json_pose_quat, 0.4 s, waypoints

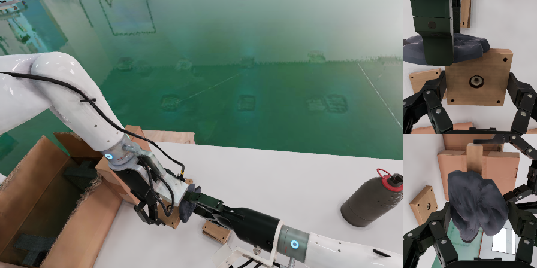R 415 180 170, 23 95 -22, 4 21 98, 73. L 390 230 156, -5 -21 -98, -98 21 1, 79. Camera 215 31 712, 61 24 -75, 24 -96 -12
{"right": {"position": [0.415, 0.180, 0.170], "rotation": [0.077, 0.090, 0.775, 0.621], "gripper": 0.073}, "left": {"position": [0.390, 0.230, 0.156], "rotation": [0.085, 0.624, -0.774, 0.064], "gripper": 0.079}}

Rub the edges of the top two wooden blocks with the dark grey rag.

{"right": {"position": [0.353, 0.194, 0.168], "rotation": [0.073, 0.087, 0.777, 0.620], "gripper": 0.033}, "left": {"position": [0.391, 0.227, 0.157], "rotation": [0.086, 0.621, -0.776, 0.069], "gripper": 0.038}}
